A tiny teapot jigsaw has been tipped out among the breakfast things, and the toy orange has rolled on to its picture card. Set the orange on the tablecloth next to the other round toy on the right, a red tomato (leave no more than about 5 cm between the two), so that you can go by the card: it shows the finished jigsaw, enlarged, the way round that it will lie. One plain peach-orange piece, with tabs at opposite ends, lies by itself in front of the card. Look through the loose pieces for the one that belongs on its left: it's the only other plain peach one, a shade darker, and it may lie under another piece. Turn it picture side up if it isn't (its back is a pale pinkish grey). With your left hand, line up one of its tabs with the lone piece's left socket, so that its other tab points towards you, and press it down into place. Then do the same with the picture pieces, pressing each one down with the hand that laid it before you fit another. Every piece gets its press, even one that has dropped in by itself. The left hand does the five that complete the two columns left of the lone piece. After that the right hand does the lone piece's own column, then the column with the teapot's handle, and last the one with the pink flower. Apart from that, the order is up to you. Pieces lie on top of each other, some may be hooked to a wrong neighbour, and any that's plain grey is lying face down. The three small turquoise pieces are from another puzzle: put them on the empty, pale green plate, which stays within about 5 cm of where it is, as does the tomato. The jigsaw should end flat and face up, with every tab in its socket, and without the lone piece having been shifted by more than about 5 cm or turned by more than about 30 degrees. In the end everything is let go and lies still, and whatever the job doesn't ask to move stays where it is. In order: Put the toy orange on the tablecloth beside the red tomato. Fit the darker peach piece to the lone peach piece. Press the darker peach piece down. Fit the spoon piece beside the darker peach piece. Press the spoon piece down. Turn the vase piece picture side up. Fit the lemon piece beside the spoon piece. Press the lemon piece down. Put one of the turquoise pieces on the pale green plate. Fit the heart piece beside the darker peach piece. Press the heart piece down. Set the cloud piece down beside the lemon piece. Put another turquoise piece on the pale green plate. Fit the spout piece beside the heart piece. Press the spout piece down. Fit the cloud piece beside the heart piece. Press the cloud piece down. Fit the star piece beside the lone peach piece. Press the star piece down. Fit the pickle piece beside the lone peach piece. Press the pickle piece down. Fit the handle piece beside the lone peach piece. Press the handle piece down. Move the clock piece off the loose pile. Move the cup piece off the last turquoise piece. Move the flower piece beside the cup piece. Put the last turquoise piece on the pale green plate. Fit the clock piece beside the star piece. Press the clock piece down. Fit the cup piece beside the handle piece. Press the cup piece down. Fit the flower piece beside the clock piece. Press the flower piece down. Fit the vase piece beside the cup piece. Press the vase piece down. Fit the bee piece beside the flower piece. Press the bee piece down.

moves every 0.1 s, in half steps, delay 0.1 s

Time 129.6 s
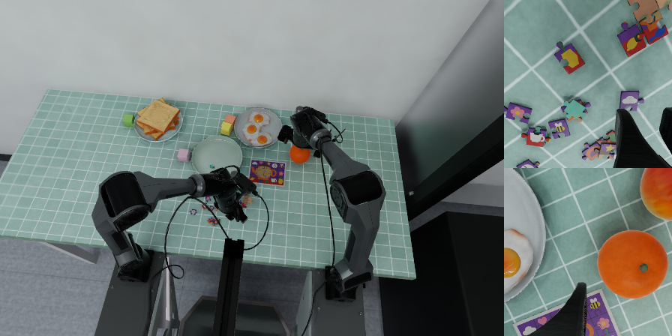C563 R546727386513597521588498452099 L486743334501600500573500432026

L484492518498434500500
L478494524498414500500
L475496529498402500500
L475500529498398500500
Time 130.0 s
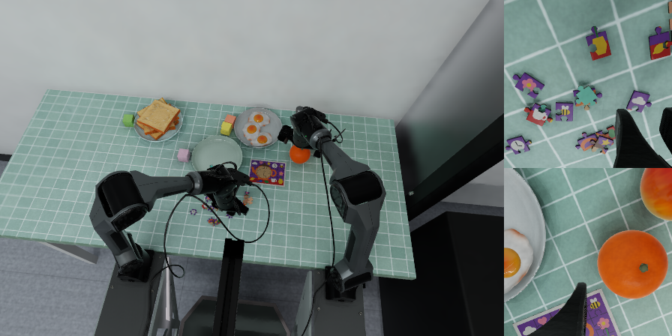C563 R546727386513597521588498452099 L484742337501600500592499461026

L476506524498412500500
L478510518498426500500
L481516512500456500500
L482522506500478500500
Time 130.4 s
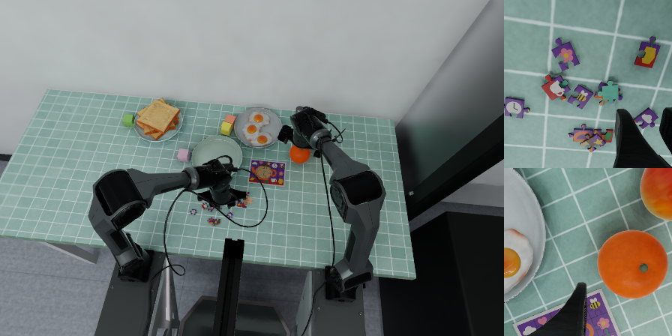C563 R546727386513597521588498452099 L481742340500600500600500504026

L486524503502492500500
L488522503
L490518503
L494512505
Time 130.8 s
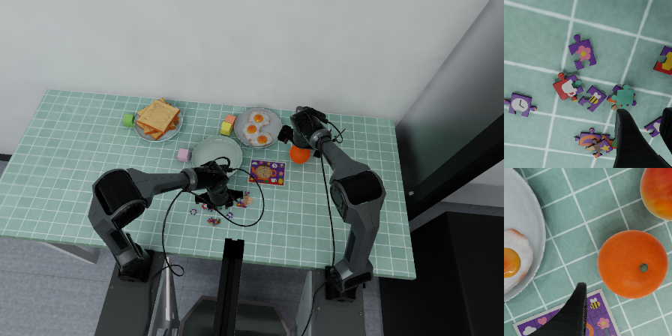C563 R546727386513597521588498452099 L478744339500600500599500513026

L496510504
L496508504
L496508504
L496508504
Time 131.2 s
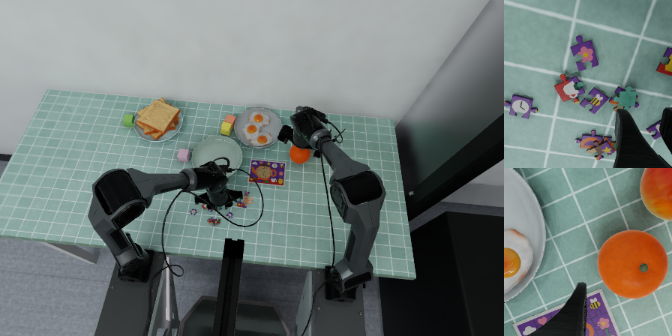C563 R546727386513597521588498452099 L478745340500600500599500513026

L498508502
L498506500
L498504500
L498504498
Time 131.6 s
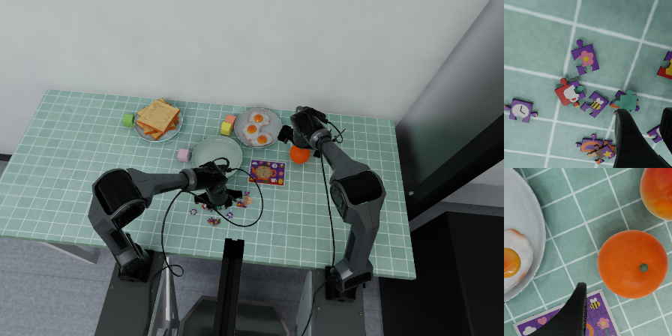C563 R546727386513597521588498452099 L478745340501600501599499514026

hold
hold
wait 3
L496506500
L494510501
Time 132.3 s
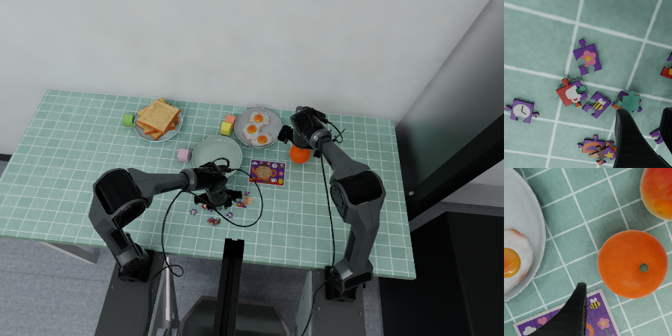C563 R546727386513597521588498452099 L478746340500600500599500514026

L492512501
L492512501
L492512501
L494512501
